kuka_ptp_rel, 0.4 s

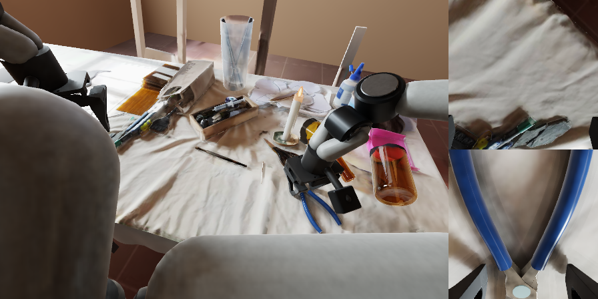R joints -68 66 -76 -125 -45 -51 -59, 328 -133 13, 1 1 -100, -30 95 1, 52. L joints -45 114 -25 -125 5 -64 -75, 334 317 193, -1 -1 -100, -33 94 0, 89. Torso joints 480. Base. Camera 56 59 428, 70 -1 -72, -1 -100 0

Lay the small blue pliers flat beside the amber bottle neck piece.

R: PTP_REL {A1 0.00, A2 -0.04, A3 -0.12, A4 0.06, A5 -0.07, A6 0.16, A7 0.03}
R: GRIP(49.7)
L: GRIP(89.4)
SET_base({forward 0.3, left 0.0, turn_left -0.04})
